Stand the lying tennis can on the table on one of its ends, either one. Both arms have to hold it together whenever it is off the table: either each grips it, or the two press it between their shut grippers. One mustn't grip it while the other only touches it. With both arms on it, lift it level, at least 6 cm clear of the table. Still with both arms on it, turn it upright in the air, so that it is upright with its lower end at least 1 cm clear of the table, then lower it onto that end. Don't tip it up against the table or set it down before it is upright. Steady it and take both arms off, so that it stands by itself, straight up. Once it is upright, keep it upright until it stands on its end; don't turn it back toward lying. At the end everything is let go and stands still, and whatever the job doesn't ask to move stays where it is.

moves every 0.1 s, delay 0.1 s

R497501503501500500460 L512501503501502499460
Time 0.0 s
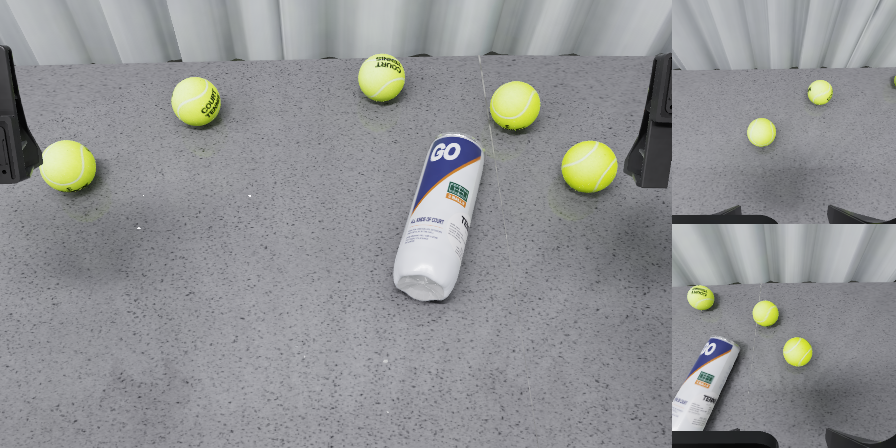C556 R574608338499568573600502499074 L424606336501565576600498500074

R493502505503500500460 L524502507502503499460
R488504510505500500460 L544504512504505498460
R482508513506499501462 L558508516506507497462
R480511515507499501483 L563513519506507496483
R481511517508500501500 L562515521506505496500
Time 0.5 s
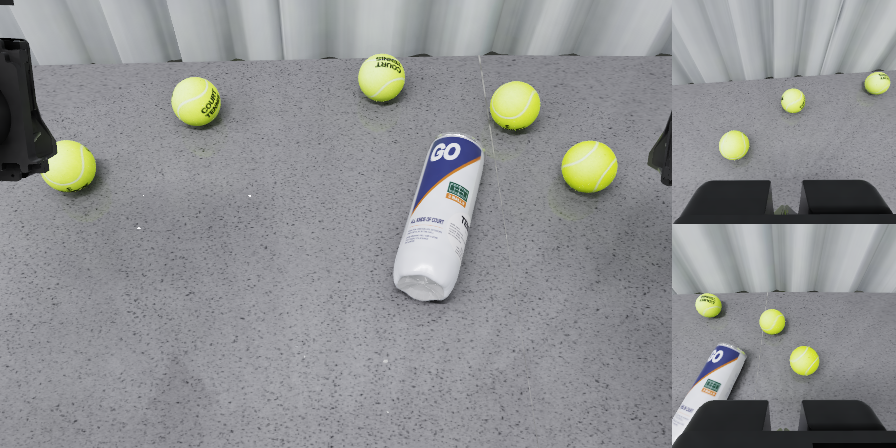C556 R570609340497564577600503502001 L439606339510561579599497490000

R482510517509501501500 L562513524507505496500
R482509518510501501500 L563515527508505496500
R483509518511501501500 L563519527508506496500
R483510519512501501500 L563521526508507495500
R482512519513501501500 L564521526510508495500
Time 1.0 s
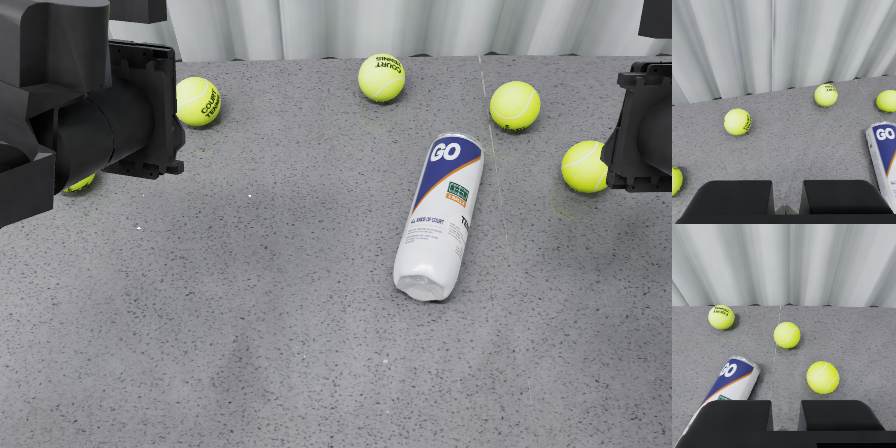C556 R562613346495556583600503504000 L466610346523552582597494476000

R482513519514501502500 L565521525511509494500
R482515519515501502500 L566524525512511494500
R483515519516501502500 L566525524513513493500
R483517519518500502500 L564529523514515493500
R484519518520500502500 L563531521516517493500
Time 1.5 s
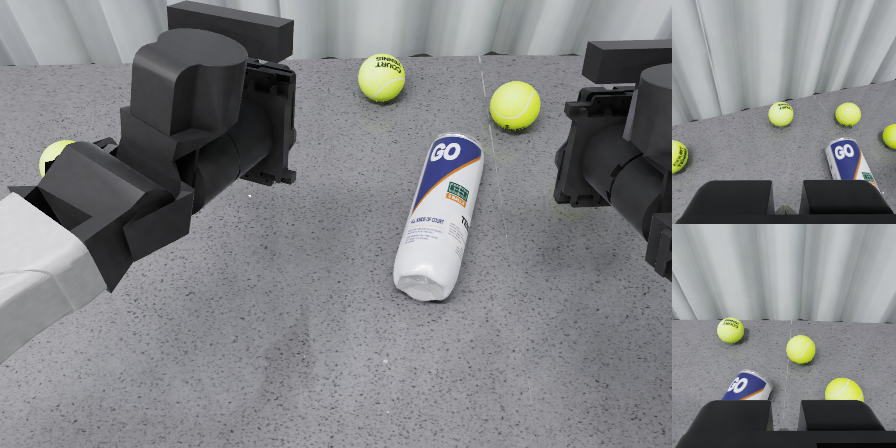C556 R555622351493543590600503507000 L491618354539539583592491462000

R486521516521499503500 L556533517517519493500
R488520515522499503500 L551534514518521492500
R491516513521499502500 L539531510517520492500
R492512511521499501500 L531527507517519493500
R494510510518499501500 L521520503515516494500
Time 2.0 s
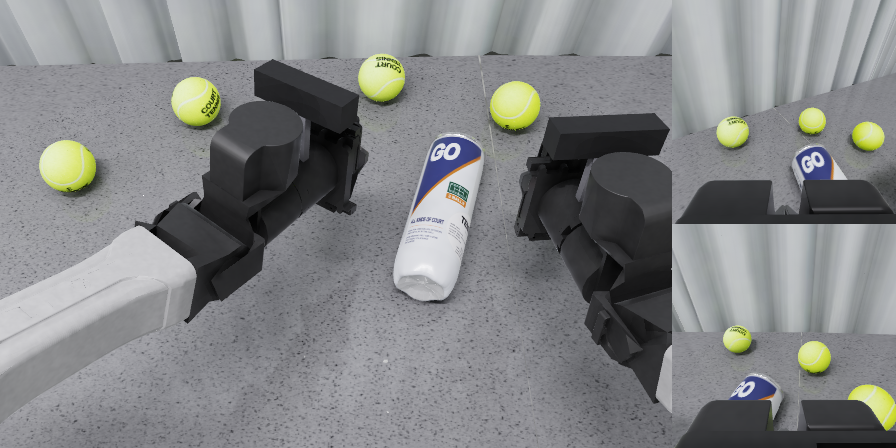C556 R550635355490522597599504509000 L510635360561521577579493440000

R496513507514499500500 L515515501513514494500
R498512505510500500500 L508511501510510496500
R498509503507500499500 L503511501507507497500
R499507501504500499500 L502511500504505499500
R499509500 L501513499501503501500
